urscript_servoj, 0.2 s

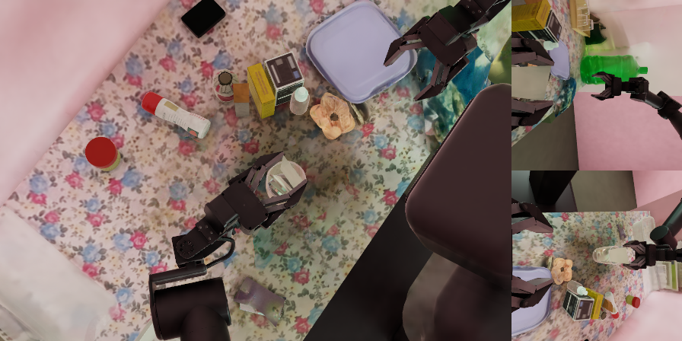R joints -34 -100 87 -130 -34 -3 20, 215 -246 185, 19 67 -72, 96 -26 0, 69. L joints -17 34 -57 -78 31 -26 -63, 279 -8 161, -25 -96 -8, -97 25 1, 53. Camera 205 189 1199, 12 -16 -98, -81 -59 0
servoj([-0.5891, -1.7412, 1.5235, -2.2699, -0.5975, -0.0508, 0.3518]) # right
rq_move(89) # right
servoj([-0.2999, 0.5925, -1.0007, -1.3559, 0.5421, -0.4541, -1.0912]) # left
rq_move(128) # left

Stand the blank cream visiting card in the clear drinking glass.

rq_move(88) # right
servoj([-0.2997, 0.5392, -1.0047, -1.2411, 0.5266, -0.5123, -1.1199]) # left
rq_move(142) # left
